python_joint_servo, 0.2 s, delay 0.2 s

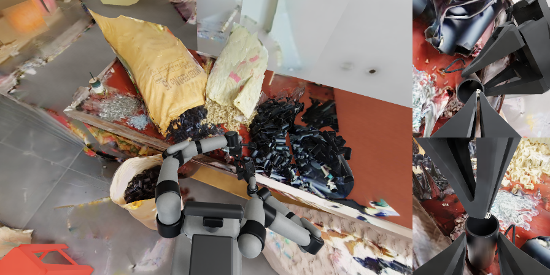R joints 32 78 -1 -146 43 -6 9, 396 -138 43, 84 50 -20, 51 -86 0, 31. L joints -62 4 -63 -89 4 68 -73, 404 -129 84, -22 -24 -95, -98 5 21, 3. Camera -163 20 1174, 53 3 -85, 7 -100 1
right.servo_j([0.557, 1.357, -0.022, -2.543, 0.755, -0.103, 0.162])
right.gripper.move(0.031)
left.servo_j([-1.078, 0.076, -1.095, -1.561, 0.076, 1.184, -1.265])
left.gripper.move(0.003)

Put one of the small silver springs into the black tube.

right.gripper.move(0.025)
left.servo_j([-1.069, 0.077, -1.084, -1.564, 0.077, 1.201, -1.246])
left.gripper.move(0.000)
